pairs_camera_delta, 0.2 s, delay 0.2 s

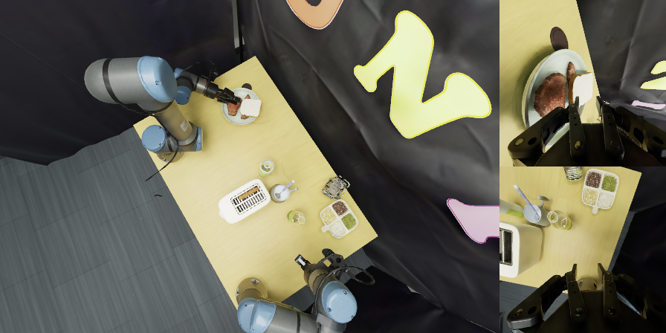R 209 366 816, -1 14 99, 72 69 -9, 45. L -69 -342 1143, 89 26 38, 41 -6 -91, 37. Camera 1158, 0 -15 -99

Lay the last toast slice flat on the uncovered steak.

R: position x=+0 y=+0 z=+0 rotation rx=+0.0 ry=-0.1 rz=+0.0 grip=-1 | L: position x=-1 y=+25 z=-58 rotation rx=+3.7 ry=-3.5 rz=+3.9 grip=-7
